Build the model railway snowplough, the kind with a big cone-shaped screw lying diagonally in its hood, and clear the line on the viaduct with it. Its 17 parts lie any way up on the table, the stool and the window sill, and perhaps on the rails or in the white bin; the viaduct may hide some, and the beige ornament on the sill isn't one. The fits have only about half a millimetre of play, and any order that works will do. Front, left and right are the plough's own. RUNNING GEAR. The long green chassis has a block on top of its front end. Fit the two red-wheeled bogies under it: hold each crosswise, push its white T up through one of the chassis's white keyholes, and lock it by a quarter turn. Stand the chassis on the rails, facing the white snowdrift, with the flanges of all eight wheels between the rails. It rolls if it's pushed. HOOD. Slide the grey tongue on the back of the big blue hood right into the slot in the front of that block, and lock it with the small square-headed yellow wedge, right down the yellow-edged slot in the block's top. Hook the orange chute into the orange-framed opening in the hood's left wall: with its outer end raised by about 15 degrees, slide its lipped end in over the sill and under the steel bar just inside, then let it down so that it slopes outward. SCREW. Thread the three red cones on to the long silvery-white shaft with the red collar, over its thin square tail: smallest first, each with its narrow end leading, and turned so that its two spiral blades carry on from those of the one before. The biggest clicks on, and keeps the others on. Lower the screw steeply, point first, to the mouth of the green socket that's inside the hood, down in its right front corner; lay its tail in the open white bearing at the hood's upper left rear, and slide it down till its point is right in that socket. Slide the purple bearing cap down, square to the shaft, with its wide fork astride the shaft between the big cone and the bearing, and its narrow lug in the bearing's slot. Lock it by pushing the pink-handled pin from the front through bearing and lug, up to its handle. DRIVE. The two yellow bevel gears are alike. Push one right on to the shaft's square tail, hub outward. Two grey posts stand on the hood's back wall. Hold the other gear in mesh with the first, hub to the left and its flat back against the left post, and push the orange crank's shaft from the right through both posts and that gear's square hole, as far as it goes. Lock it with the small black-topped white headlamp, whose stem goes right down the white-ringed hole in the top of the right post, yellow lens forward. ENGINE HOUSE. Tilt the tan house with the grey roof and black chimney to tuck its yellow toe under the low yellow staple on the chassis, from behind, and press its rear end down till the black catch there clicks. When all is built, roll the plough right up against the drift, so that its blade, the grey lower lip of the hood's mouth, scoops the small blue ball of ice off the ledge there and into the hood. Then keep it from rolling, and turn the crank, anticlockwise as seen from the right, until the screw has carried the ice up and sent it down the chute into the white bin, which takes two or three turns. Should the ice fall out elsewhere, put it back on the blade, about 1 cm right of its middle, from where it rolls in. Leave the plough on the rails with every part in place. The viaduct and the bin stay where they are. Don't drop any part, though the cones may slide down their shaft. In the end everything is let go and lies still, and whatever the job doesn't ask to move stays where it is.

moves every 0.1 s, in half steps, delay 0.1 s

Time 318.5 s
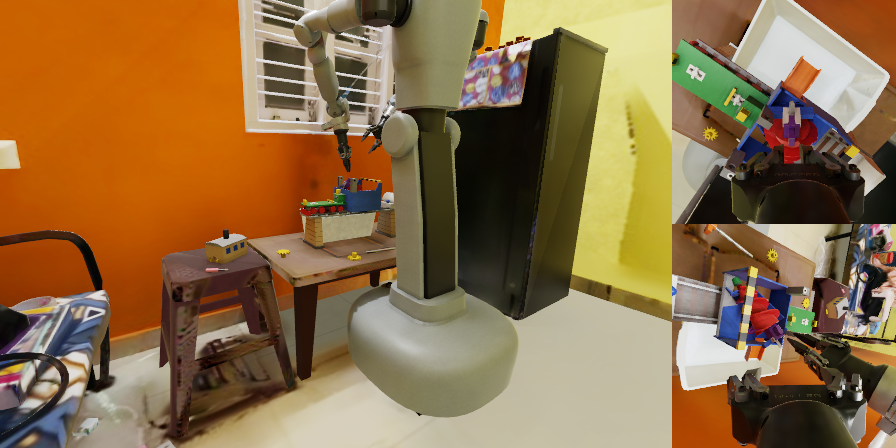C514 R533505648440572466449432447078e648397653 L514532627521597486539505592021e472396575

L485496477497486493500
L485496480497486493500
L487498481497486493500
L487498481498488496500
